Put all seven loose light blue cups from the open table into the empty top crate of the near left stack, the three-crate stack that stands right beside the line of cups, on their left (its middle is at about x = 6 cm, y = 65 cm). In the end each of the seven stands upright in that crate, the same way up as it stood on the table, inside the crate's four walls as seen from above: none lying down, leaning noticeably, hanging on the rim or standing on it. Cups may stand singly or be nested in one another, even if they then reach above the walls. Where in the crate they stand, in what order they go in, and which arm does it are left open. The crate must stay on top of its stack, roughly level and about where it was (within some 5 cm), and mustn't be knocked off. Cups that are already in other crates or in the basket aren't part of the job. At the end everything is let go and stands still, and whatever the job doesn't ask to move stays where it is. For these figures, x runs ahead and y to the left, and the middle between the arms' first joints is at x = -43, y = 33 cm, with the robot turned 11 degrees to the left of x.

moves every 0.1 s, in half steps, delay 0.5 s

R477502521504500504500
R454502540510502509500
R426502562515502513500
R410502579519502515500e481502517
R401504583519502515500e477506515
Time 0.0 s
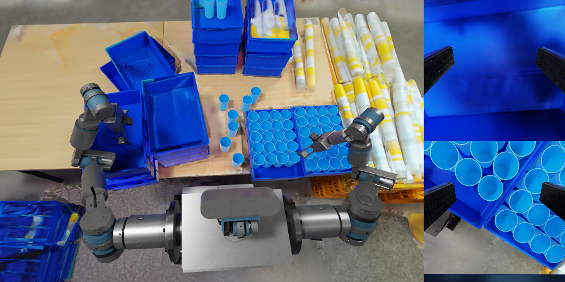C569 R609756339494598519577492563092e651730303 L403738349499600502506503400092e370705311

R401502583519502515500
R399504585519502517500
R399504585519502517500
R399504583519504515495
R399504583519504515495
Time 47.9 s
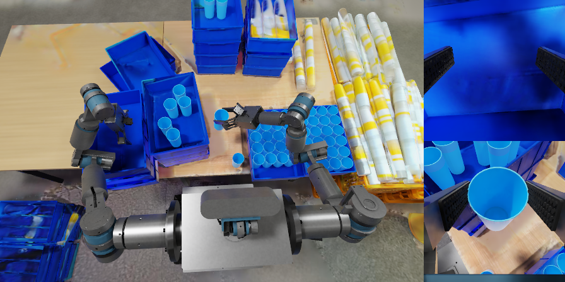C569 R503716364437567539553500585062e587728321 L403738349499600503506503400092e370705311

R415556521
R441582517495502490490
R465602510489506481490
R477602509489508481490
R482598507489510481490
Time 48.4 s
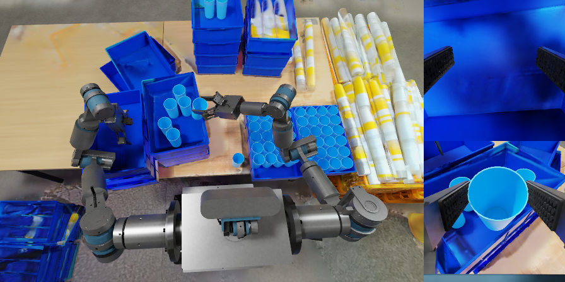C569 R478707371429558539548500588062e576723321 L403738349499600503506503400092e370705311

R488574505493508486490
R492552504495504490490
R496532502e502498504
R498518500e510504505
R500508502500500500517
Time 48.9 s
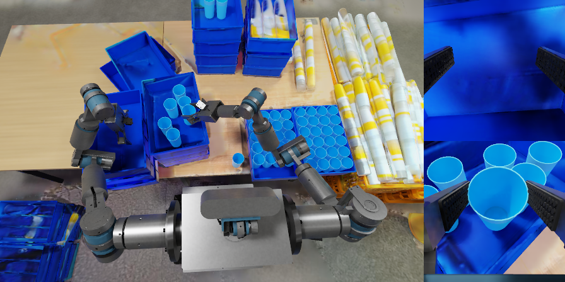C569 R466731375438569537552500585062e570725317 L403738349499600503506503400092e370705311

R500506500500500500517
R500502500500500500515
R502500500500500500505
hold
hold
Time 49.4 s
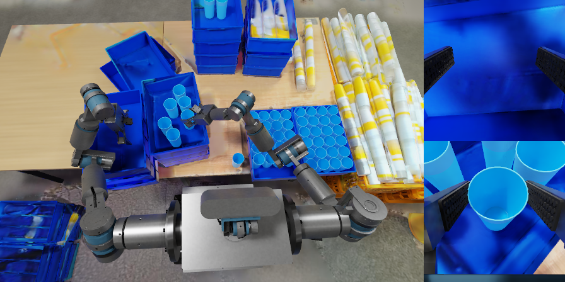C569 R464741375443574537554500584062e568724316 L403738349499600503506503400092e370705311

hold
R510468493
R523436485
R541434476502496500500
R556448469500494500500
R578472460498490498506
R593490451498486498506
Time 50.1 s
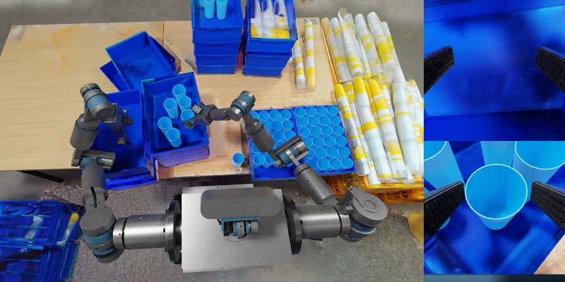C569 R465741375444574536555500584076e569725316 L403738349499600503506503400092e370705311

R607504444498484498507
R616510438498484498505
R615528440498486498506
R611546444498488496500
R601568447498494496500
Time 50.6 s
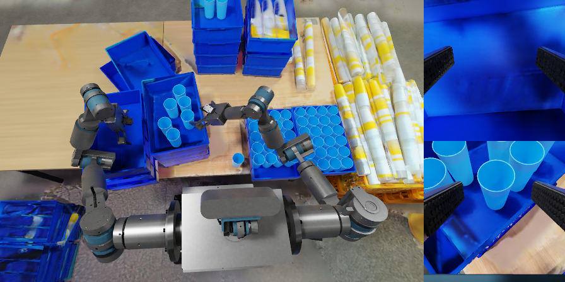C569 R480728366442574533549500587079e574723320 L403738349499600503506503400092e370705311

R593584451498496498500e576576428
R587596455
R581602456498500498500
R581604456498500496500
R581604456
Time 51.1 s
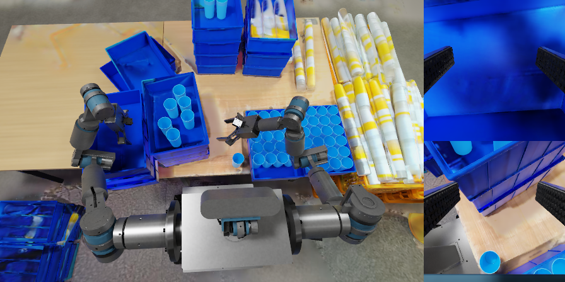C569 R508735351440576525537499593085e593735315 L403738349499600503506503400092e370705311

R562604465498500498500
R544606472
R517584487
R494566498e514504461
R492532502
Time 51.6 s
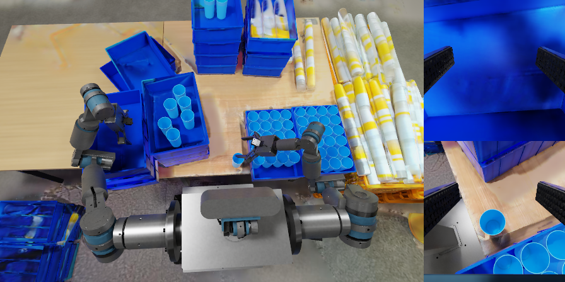C569 R528758340441578523535499594086e613752293 L403738349499600503506503400092e370705311

R500510500
R500500500
hold
hold
R486532505
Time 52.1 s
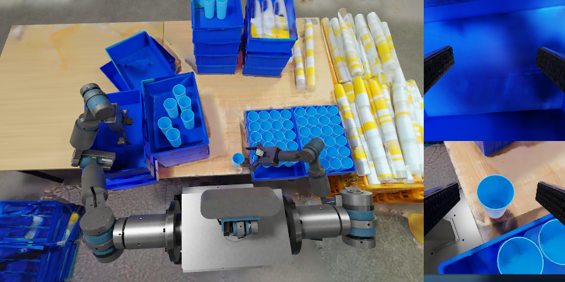C569 R536781335442578522535499594086e628757268 L403738349499600503506503400092e370705311

R469562512
R468562508
R471552508
R484532505498500500460
R492514502498500498460
R496504502500500500460
R498500500500500500474
